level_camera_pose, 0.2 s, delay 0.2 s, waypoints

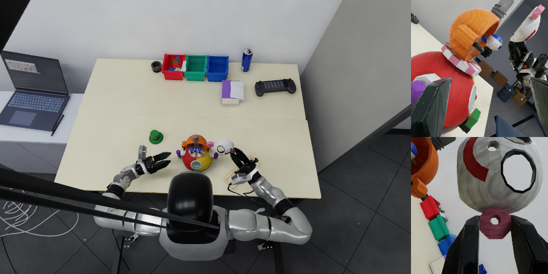R 91 823 369, -62 -32 72, 51 -86 5, 24. L -168 891 377, 93 -19 31, 13 -63 -77, 65. Camera 1058, -2 88 47, 100 2 0
R523706342438468572551414505024 L458723344593481531513437423065

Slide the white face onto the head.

R509713340433486573522402502000 L458723344593480532514438423064
